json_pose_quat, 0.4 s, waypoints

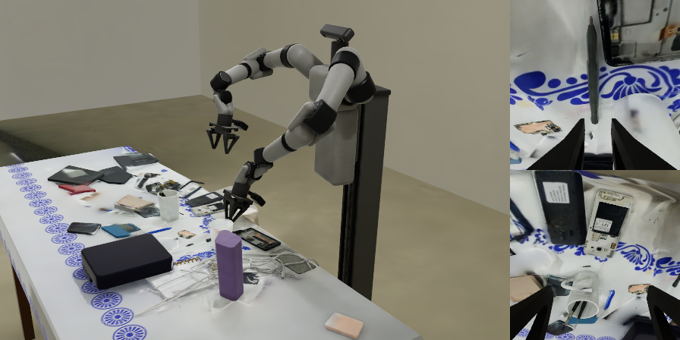R 360 -201 231, 18 6 -98, -38 93 -1, 74. L 413 68 62, 39 10 -91, -23 97 0, 20. Camera 928 1694 865, -33 -88 -34, -94 35 0
{"right": {"position": [0.360, -0.201, 0.231], "rotation": [0.096, -0.192, 0.977, 0.012], "gripper": 0.074}, "left": {"position": [0.413, 0.068, 0.062], "rotation": [0.206, -0.114, 0.972, 0.026], "gripper": 0.020}}

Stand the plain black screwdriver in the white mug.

{"right": {"gripper": 0.075}, "left": {"position": [0.412, 0.067, 0.058], "rotation": [0.205, -0.114, 0.972, 0.026]}}
